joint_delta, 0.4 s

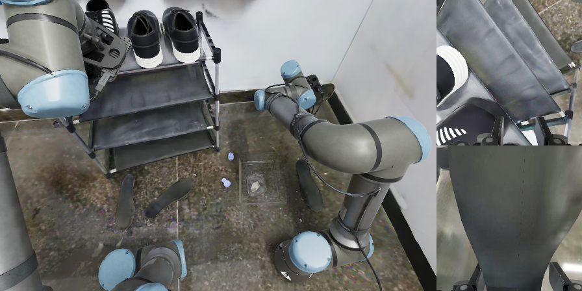R joints -83 -110 -94 -61 61 90, 648 -494 182, 11 -50 -86, -99 -11 -6, 68. L joints -83 -68 -71 -96 95 125, 382 239 660, 54 15 -83, -77 48 -41, 35. Camera -111 -9 1007, 57 -4 -82, -8 -100 -1

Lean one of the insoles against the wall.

R392318603605316400460 L500500500500500500499
